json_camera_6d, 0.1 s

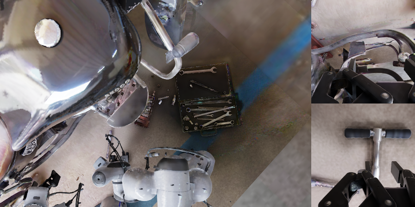R -230 370 1355, 8 8 99, 8 99 -9, 44. L -488 326 998, -25 -32 91, -86 51 -6, 89. Camera 1399, 1 -10 -100
{"right": {"position": [-0.230, 0.370, 1.355], "rotation": [0.994, -0.082, -0.068, 0.076, 0.993, -0.090], "gripper": 0.044}, "left": {"position": [-0.488, 0.326, 0.998], "rotation": [0.448, 0.798, 0.402, -0.858, 0.511, -0.057], "gripper": 0.089}}

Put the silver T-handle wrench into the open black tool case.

{"right": {"position": [-0.231, 0.367, 1.368], "rotation": [0.995, -0.079, -0.068, 0.072, 0.993, -0.090], "gripper": 0.045}, "left": {"position": [-0.488, 0.326, 0.998], "rotation": [0.448, 0.798, 0.402, -0.858, 0.511, -0.057], "gripper": 0.089}}
